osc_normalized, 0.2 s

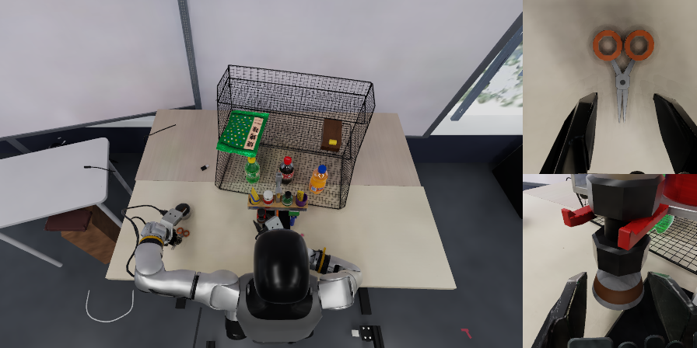R 294 46 60, 79 56 -25, 58 -82 1, 47. L 230 357 38, 25 -11 -96, -42 -91 -1, 42. Camera -150 38 1027, 55 1 -83, 0 -100 -1

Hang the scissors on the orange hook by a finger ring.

[0.000, 0.000, 0.000, 0.000, 0.000, 0.000, -0.18, 0.019, -0.011, -0.094, 0.000, 0.000, 0.000, -0.03]
